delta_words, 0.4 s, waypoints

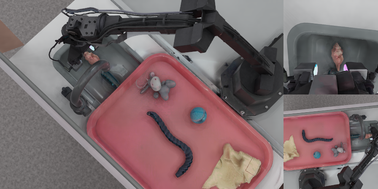R -146 833 282, -3 100 -4, 62 5 78, 43. Camera 909, 0 98 21, 100 0 0

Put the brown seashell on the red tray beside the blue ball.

R right 6 down 18 away 7 tipaway 2 tipright 1 open 1
